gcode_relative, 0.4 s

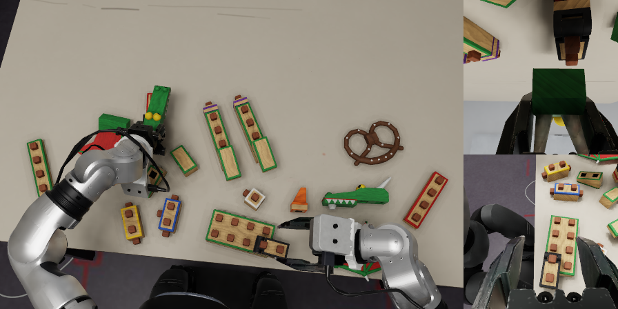R 185 -104 209, 2 84 -55, 100 -2 0, 45. L 398 153 105, 69 -6 -72, 6 100 -2, 31. Camera 99 -30 919, 30 3 -95, 9 -100 0

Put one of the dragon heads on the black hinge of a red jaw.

T1 G91 G1 X1.0 Y0.2 Z0.6 A0.1 B-0.1 C0.1 S45.8
T2 G91 G1 X11.7 Y10.1 Z-19.4 A0.3 B0.1 C5.0 S0.0
